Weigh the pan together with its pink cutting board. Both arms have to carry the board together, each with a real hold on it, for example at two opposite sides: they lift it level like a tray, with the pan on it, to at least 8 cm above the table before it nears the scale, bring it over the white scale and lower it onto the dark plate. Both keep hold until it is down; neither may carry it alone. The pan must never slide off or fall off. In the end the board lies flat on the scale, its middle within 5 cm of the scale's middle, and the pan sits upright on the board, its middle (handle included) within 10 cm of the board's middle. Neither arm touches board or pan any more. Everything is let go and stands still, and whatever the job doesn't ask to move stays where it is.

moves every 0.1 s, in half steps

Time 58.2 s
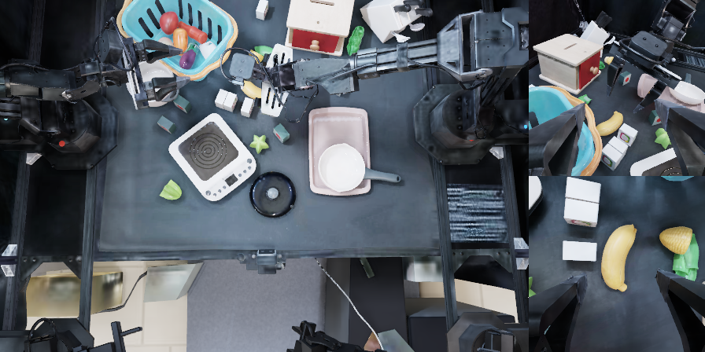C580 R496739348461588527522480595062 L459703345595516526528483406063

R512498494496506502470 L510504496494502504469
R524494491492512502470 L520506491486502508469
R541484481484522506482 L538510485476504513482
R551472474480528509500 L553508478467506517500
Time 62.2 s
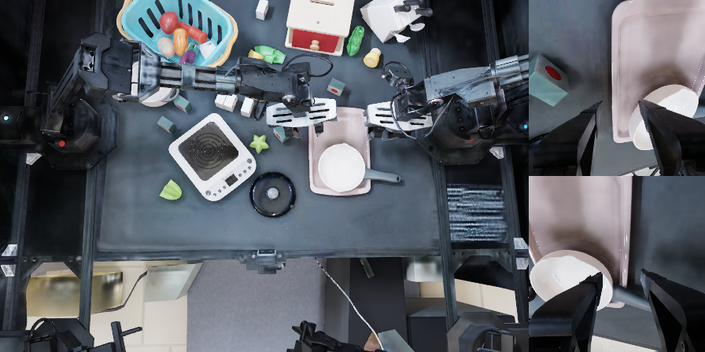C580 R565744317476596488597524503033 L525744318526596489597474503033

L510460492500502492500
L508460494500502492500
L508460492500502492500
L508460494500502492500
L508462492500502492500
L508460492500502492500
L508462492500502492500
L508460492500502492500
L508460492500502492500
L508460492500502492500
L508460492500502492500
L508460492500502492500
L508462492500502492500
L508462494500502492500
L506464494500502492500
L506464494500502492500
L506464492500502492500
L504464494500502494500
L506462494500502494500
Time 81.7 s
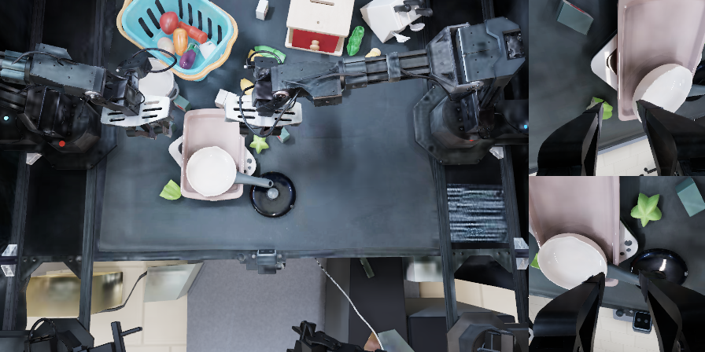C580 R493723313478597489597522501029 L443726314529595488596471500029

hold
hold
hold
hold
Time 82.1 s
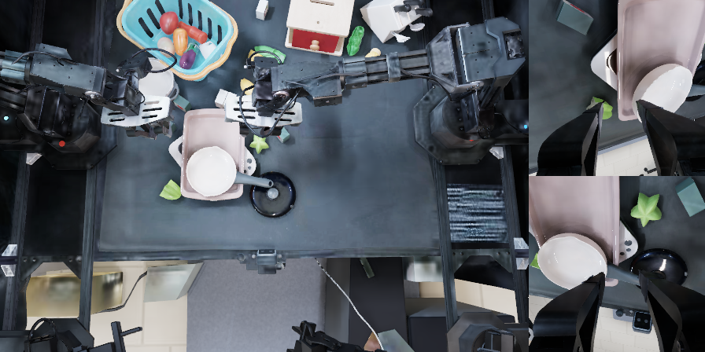C580 R493723313478597489597522501029 L443726314529595488596471500029

hold
hold
hold
hold
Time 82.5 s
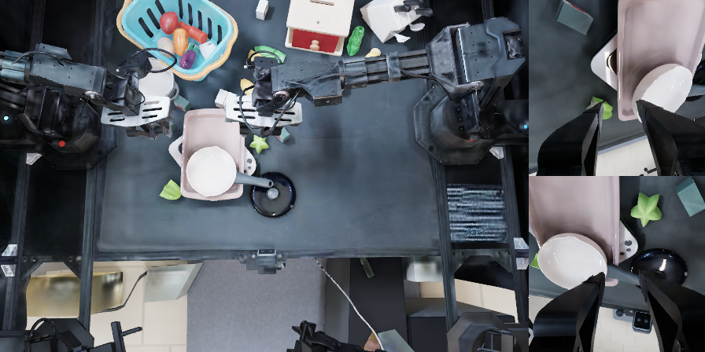C580 R493723313478597489597522501029 L443726314529595488596471500029

done
